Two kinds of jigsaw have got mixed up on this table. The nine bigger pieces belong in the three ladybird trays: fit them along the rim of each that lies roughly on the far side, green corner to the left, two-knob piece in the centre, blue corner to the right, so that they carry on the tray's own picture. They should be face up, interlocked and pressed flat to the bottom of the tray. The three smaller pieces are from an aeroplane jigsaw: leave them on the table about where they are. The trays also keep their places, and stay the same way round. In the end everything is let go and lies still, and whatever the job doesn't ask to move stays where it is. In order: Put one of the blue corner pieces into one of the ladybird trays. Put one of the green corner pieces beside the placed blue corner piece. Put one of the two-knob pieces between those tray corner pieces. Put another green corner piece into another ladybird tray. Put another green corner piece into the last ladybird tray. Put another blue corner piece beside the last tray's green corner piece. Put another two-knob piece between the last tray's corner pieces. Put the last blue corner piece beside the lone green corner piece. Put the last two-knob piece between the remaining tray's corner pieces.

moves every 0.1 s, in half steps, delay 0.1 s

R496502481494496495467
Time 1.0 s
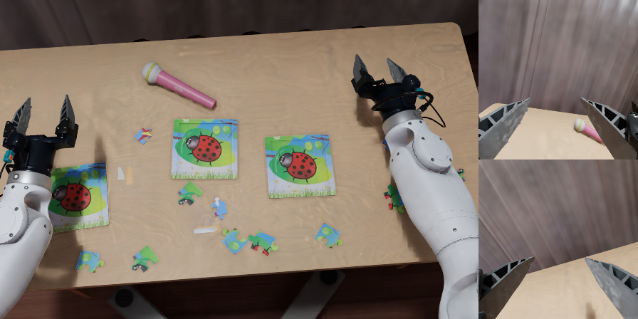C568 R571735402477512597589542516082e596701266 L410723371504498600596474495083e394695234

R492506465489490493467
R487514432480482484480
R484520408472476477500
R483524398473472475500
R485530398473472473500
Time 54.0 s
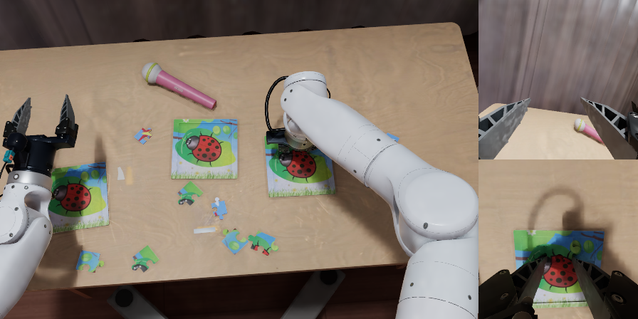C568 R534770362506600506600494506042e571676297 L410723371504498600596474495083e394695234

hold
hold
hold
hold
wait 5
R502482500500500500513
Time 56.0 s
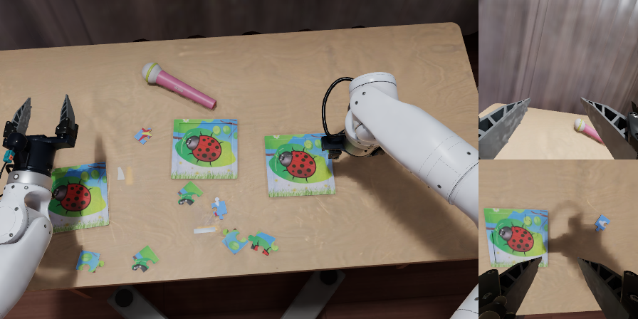C568 R563753351506600506600493507057e598664284 L410723371504498600596474495083e394695234

R598482464
R575486472
R554490482
R525494493e511486487
R508496499e502486498
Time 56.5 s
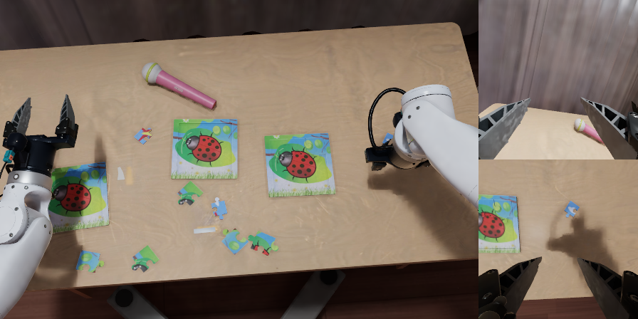C568 R581750344506600506600494506057e609661273 L410723371504498600596474495083e394695234

R500494504
R498496504
hold
hold
L513506491494504501467
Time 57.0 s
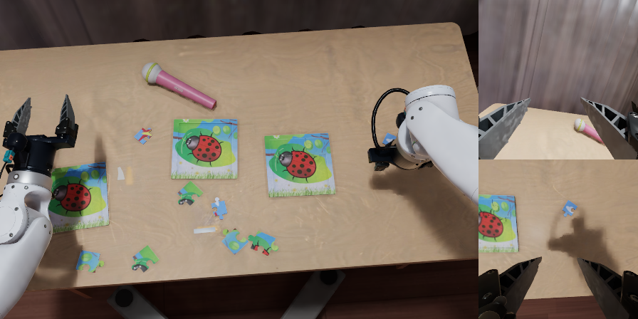C568 R582750344506600506600493506057e609660272 L410723371504498600596474495083e394695234

L528510483485508504467
L552524469473516509480
L569532457466524512500
L575540454464526516500
L573546456464526516500
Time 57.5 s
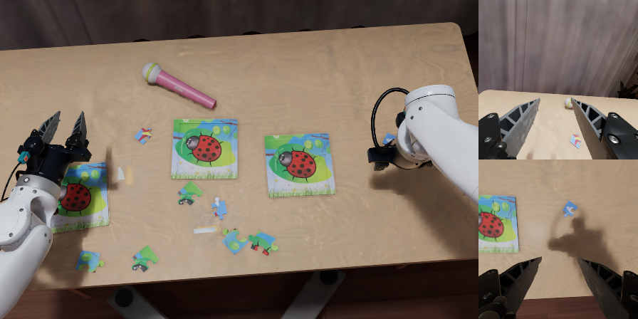C568 R581750344506600506600494506057e609660272 L422730364517520596597479487051e391690231

L577552456466528518500
L577558458468528521500
L579562458470528519500
L583566459470530519500
L583566459470530521500
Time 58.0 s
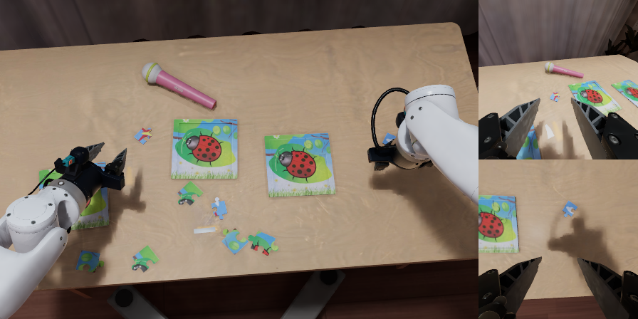C568 R581750344506600506600494506057e609660272 L441747352532554578594490468051e390687234

L583562461469530523500
L585556461471532523500
L585550461471532523500
L585542461473532525500
L586532463475532525500
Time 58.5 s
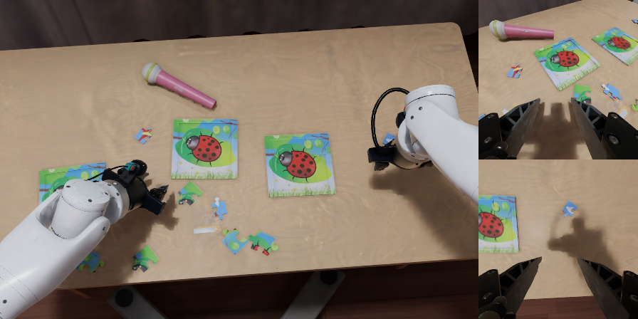C568 R581750344506600506600494506057e609660272 L461763340534580548584497445051e396692246

L569518473482526520500
L550510483487518513500e526486553
L523504492493508507500e511484531
L504500502
hold
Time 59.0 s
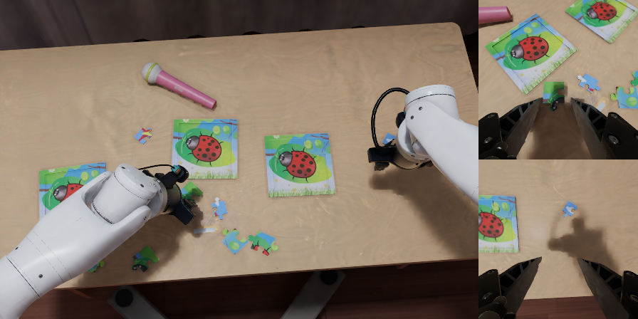C568 R581750344506600506600494506057e609660272 L473768334529590532574500432051e403692258

hold
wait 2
L502504504
L503510508500502500500
L503510510
L501510506e500482514
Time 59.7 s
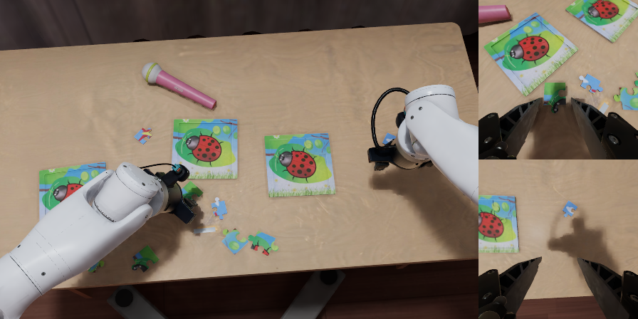C568 R581750344506600506600494506057e609660272 L473769335529590532573500432051e404692259

L502512502e497480514
L496510502
L496506502
L498504502
hold
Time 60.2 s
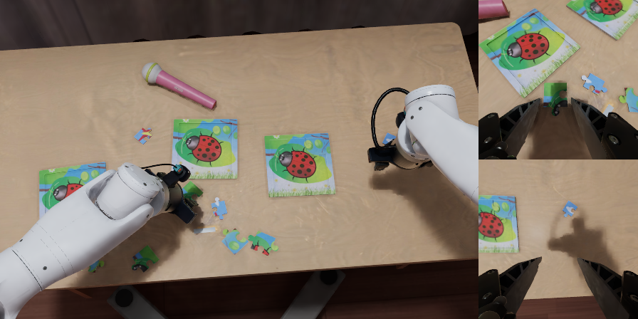C568 R581750344506600506600494506057e609660272 L473771336529590531573500432051e404689261

L500502500e497482510
Le497478512
L496502500502502500485
L496502502500500500485
L496502500500500500492
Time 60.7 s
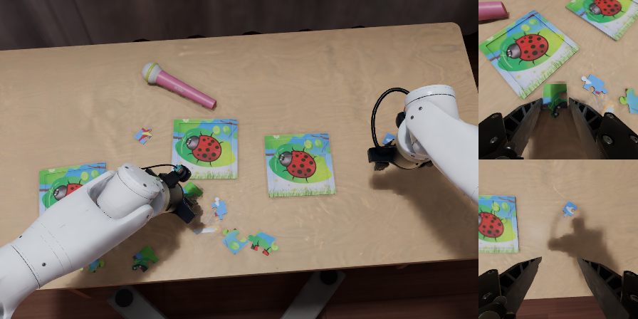C568 R581750344506600506600494506057e609660272 L474771336530590532573500431042e404687262

hold
hold
hold
hold
hold
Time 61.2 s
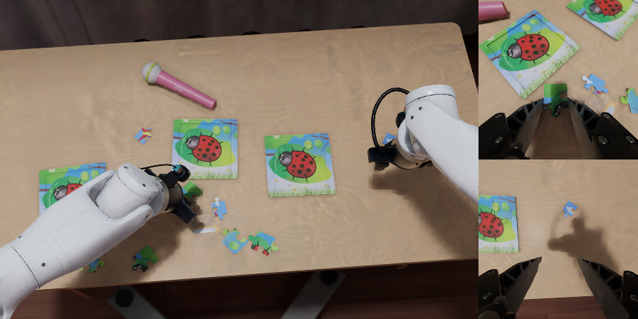C568 R581750344506600506600494506057e609660272 L473771336530590532573500431039e404687262

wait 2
L500482500
L500466500498498502500
L500456522500490502500
L502456538500482502500
L506466555498472504500e528486537
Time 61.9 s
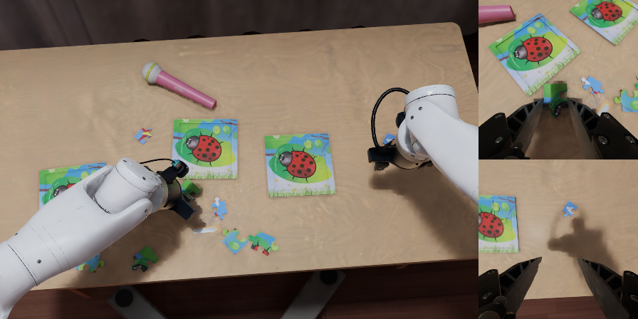C568 R581750344506600506600494506057e609660272 L472766337527591531576500435039e404686263

L509474565496466504500e541486549
L506482575495464506500
L506490575494462503500
L510498575494460503500
L508506573492458503500e580484557
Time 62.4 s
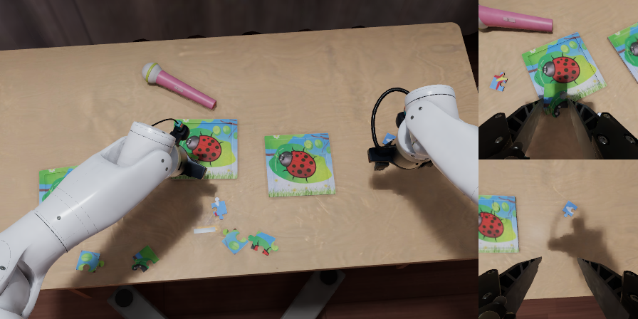C568 R581750344506600506600494506057e609660272 L472763353512594532593500464039e416686274

L512512574490458501500e592476558
L499510584493458505500
L505510565494466503500
L509508545496474500500
L507500525498488500500
